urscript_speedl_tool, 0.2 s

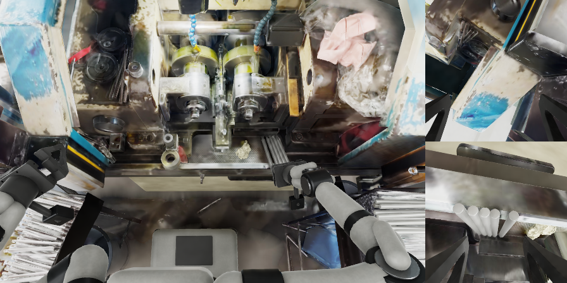R 236 969 237, -6 93 37, -98 1 -19, 55. L -352 609 172, -1 63 77, -84 41 -35, 89. Camera 1080, 0 94 33, 100 0 0

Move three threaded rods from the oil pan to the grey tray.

speedl(in_tool([-0.001, 0.001, 0.003, 0.00, 0.00, 0.00]), a=5) # right
rq_move(96) # right
speedl(in_tool([0.000, 0.000, 0.000, 0.00, 0.00, 0.00]), a=5) # left
rq_move(2) # left
